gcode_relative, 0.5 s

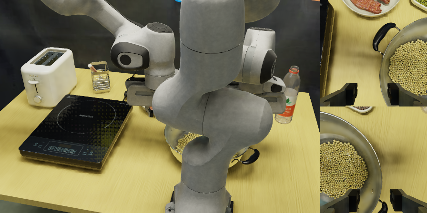R 284 -481 134, -12 -2 -99, 13 -99 0, 41. L 249 -209 140, 0 -1 -100, 12 -99 1, 42. Camera -612 -403 745, 82 18 -55, 22 -98 0

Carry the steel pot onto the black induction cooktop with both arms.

T1 G91 G1 X-0.8 Y-1.8 Z-3.3 A0.0 B0.4 C0.4 S41.0
T2 G91 G1 X-1.7 Y-14.4 Z-6.4 A0.5 B0.3 C0.4 S41.8
